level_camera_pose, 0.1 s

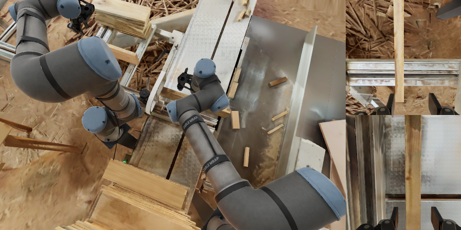R 115 896 342, 0 100 0, 36 0 93, 48. L -453 781 676, -10 100 3, -36 -1 -93, 48. Camera 996, 0 96 27, 100 0 0
R529724336500600500536500593048 L387695419490600503464499407048

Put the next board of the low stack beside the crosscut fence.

R531710335500600500535500594048
